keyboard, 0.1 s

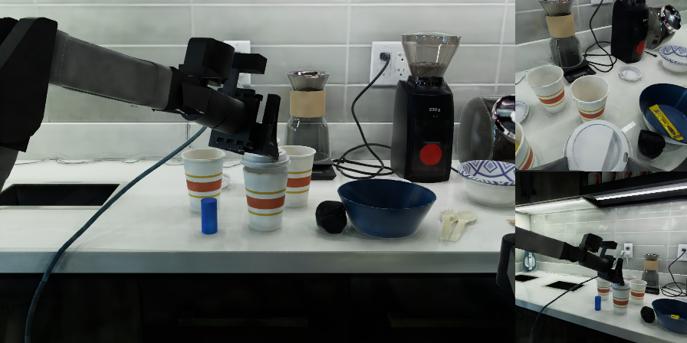R 0 227 881, 53 37 77, 83 0 -56, 67. Camera 374, 0 28 96, 100 0 0

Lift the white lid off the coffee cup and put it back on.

> f3 x4
